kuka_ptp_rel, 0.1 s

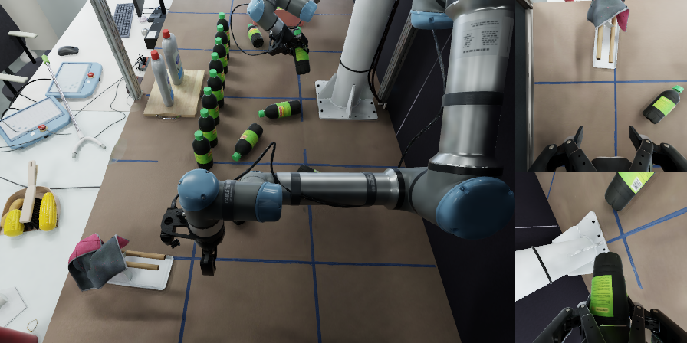R joints 28 -46 104 -142 143 -23, 210 -112 174, -68 -13 -72, 71 -37 -60, 66. L joints -91 -91 -88 -93 -135 1, 505 852 214, 2 2 -100, -2 -100 -2, 88. Camera 381 1143 993, 2 -58 -81, -100 -2 0

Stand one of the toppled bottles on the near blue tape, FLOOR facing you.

R: PTP_REL {A1 -1.04, A2 2.67, A3 -4.85, A4 -1.18, A5 -1.77, A6 4.01}
R: GRIP(26.5)
